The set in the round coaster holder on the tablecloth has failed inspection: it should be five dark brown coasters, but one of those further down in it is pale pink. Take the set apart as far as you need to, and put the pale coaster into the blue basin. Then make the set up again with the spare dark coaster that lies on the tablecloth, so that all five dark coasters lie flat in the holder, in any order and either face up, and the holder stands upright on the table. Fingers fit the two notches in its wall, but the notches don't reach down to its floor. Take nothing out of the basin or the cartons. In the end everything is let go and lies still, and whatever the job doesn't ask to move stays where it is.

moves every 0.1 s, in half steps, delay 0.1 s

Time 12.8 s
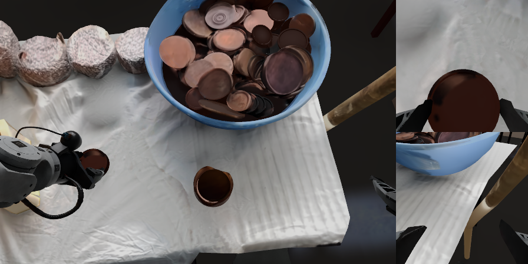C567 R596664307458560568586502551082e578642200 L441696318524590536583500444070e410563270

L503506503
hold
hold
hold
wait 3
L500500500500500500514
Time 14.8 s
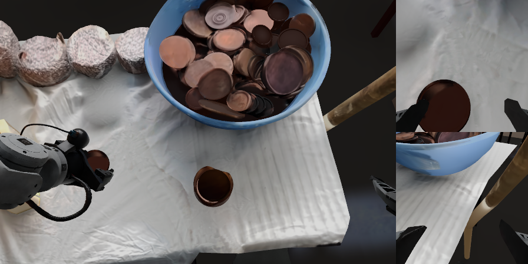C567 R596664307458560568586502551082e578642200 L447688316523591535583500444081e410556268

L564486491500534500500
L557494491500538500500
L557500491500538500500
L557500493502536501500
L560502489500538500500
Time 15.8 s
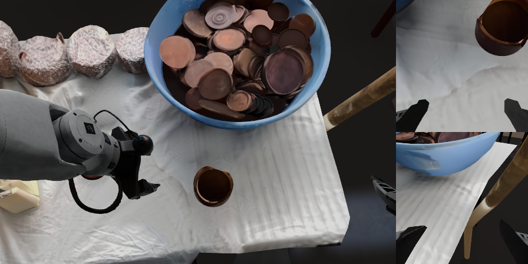C567 R596664307458560568586502551082e578642200 L481684311541590512529500404081e428553280

L560502489500538500500
L559502491500538500500
L560500489500538500500
L555500492502534501500
L535502494502522501500
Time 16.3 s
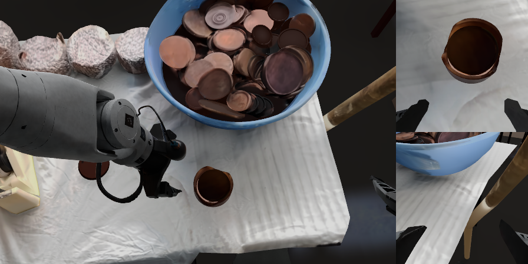C567 R596664307458560568586502551082e578642200 L496684308543590498495500400081e439554285

L528502496500518500500
L529502494500520500500
L530500497500518500500
L523500494500514500500
L515500498502510501500
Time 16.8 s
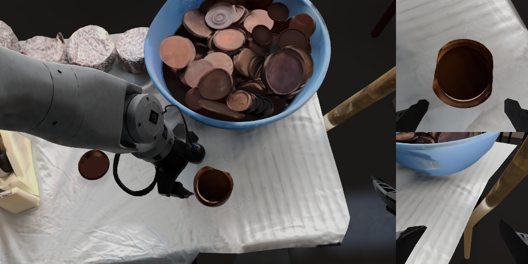C567 R596664307458560568586502551082e578642200 L504684307542590491479500402081e446556287

L513500498500508500500
L513500498500508500500
L511502497500508500500
L509502497500508500500
L509500499500506500500
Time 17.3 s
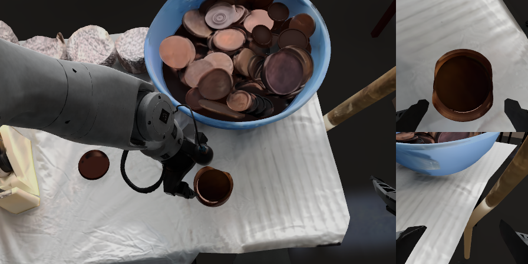C567 R596664307458560568586502551082e578642200 L507684306541591488471500404081e449556288

L511500499500506500500
L508500500
hold
hold
hold
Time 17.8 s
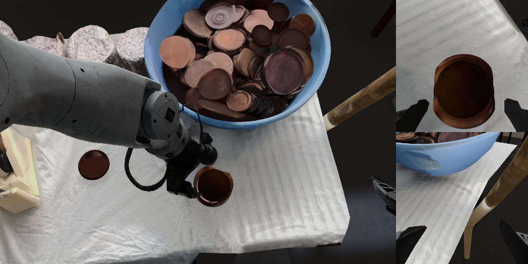C567 R596664307458560568586502551082e578642200 L509684306540591486468500405081e451557289

hold
L508516496
L512526495
L513528492
L510524495
L508520496
L505516497
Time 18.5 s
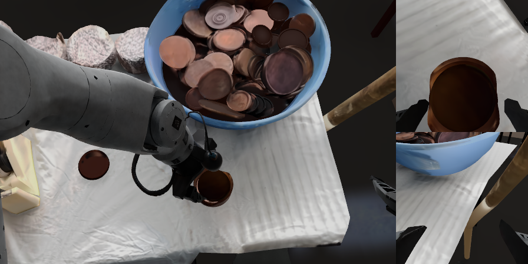C567 R596664307458560568586502551082e578642200 L512689305540590486468500405081e453561290

L503512499
L503512499e520502502
L502512501e523502501
L500510500
L502510501
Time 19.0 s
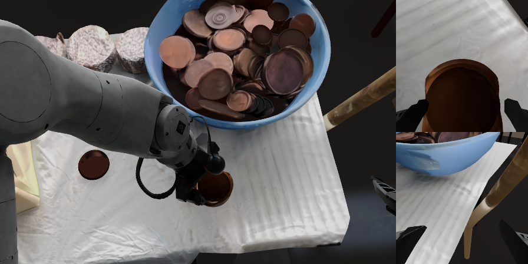C567 R596664307458560568586502551082e578642200 L513692304540590486467500405081e456563291

L501508498
hold
hold
hold
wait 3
L499500502500500500474
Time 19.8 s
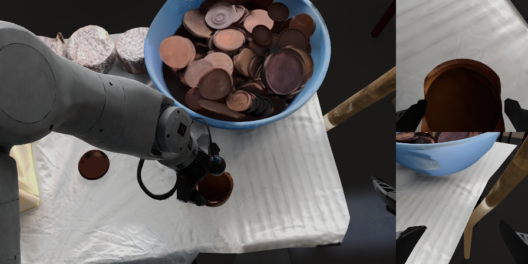C567 R596664307458560568586502551082e578642200 L514693304540590486468500405081e457564291

L499500502500500500474
L500500500500500500486
L500500500500502500486
L500500500500502500486
L500468500
L498438499
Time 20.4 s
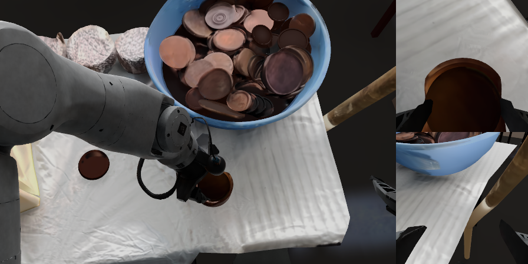C567 R596664307458560568586502551082e578642200 L513693305540591486467500406070e457564291

L491438510
L482456511
L465478510500482500490
L452494512500466500490
L437502514500464500490
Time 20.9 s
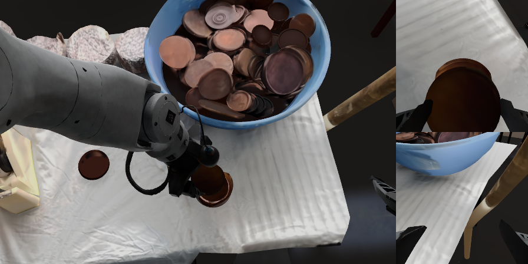C567 R596664307458560568586502551082e578642200 L508683306541590489475500403070e451554287

L431502514500466500490
L428504515500464500490
L429504513500464500490
L429502513500464500490
L429502513500464500490
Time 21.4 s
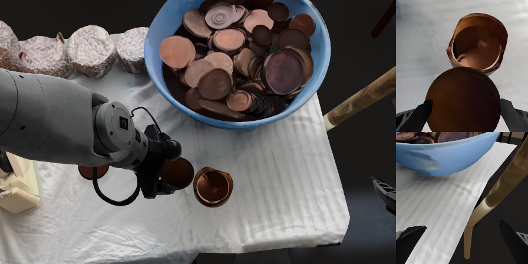C567 R596664307458560568586502551082e578642200 L491684309542591503507500400070e438553284

L431502514500464500490
L431504514500464500490
L430504516500464500490
L429504513500464500490
L429502513500464500490
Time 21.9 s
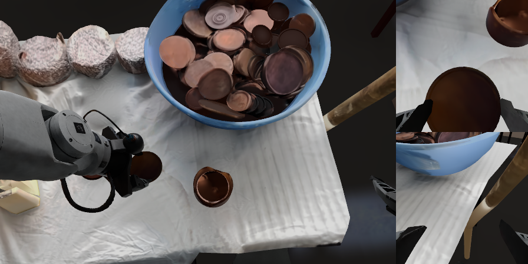C567 R596664307458560568586502551082e578642200 L475686313539591515536500407070e428553279

L429502513500464500490
L430502516500464500490
L431504514500464500490
L431504514500464500490
L433502515500466500490
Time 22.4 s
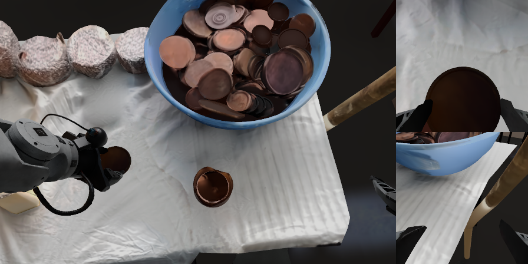C567 R596664307458560568586502551082e578642200 L455687316531591528567500426070e418553273

L458500512502480501490
L467508511502484501490
L466514508501480498490
L467516506500480500490
L480510504500488500490
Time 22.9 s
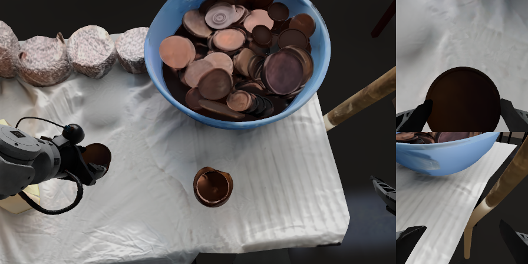C567 R596664307458560568586502551082e578642200 L444689319525591534581500441070e413556270

L493512502
L497516501
L499516502
L499512504
L499510504
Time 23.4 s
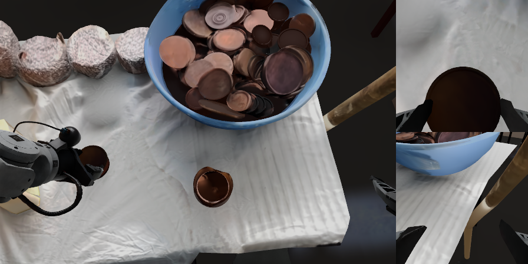C567 R596664307458560568586502551082e578642200 L442693319523591534583500444070e412558271

L501510503
L501510503
L501510503
L501506504
L501502504
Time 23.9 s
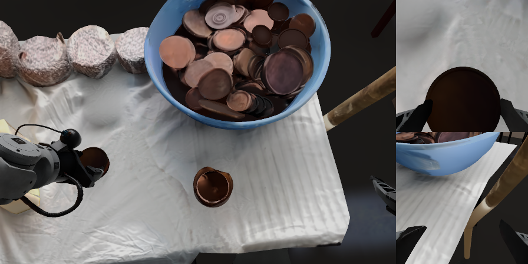C567 R596664307458560568586502551082e578642200 L441696319523591535583500445070e412561272

L503498505
L503498503
L503498503
L503498503
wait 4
L500500500500500500514
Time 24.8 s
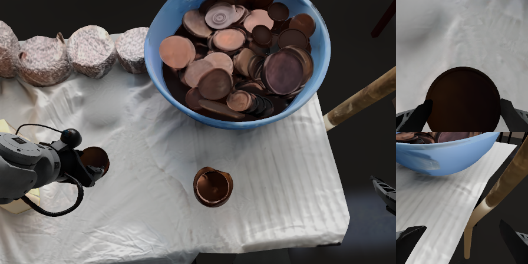C567 R596664307458560568586502551082e578642200 L441696319524591535583500444070e412561272

L500500500500500500512
L500500500500500500509
hold
hold
hold
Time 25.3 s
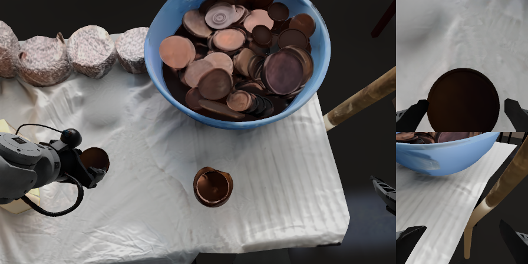C567 R596664307458560568586502551082e578642200 L441696319524591535583500444081e412560272

hold
L502480492
L506460487
L531448487
L558446489
L570462490502518501500
L563480492502534501500
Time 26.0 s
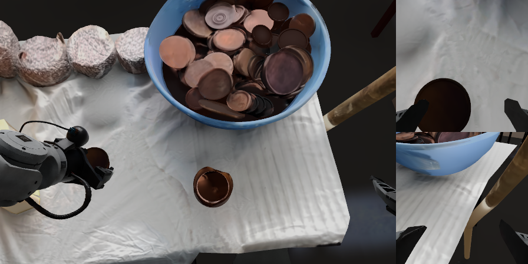C567 R596664307458560568586502551082e578642200 L450686316524591535582500442081e414553270

L558494489500536500500
L559498487498536499500
L559500487498536499500
L558502489499536502500
L560502489500538500500
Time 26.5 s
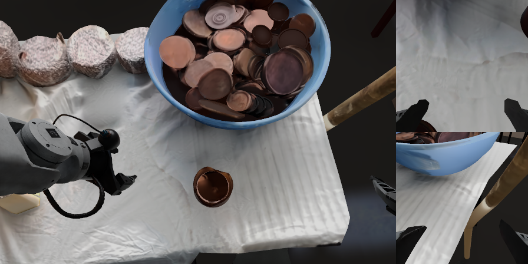C567 R596664307458560568586502551082e578642200 L465684314535591525558500419081e421551274

L562502490500538500500
L560502489500536500500
L560502487500536500500
L558502489499536502500
L560502489499538502500
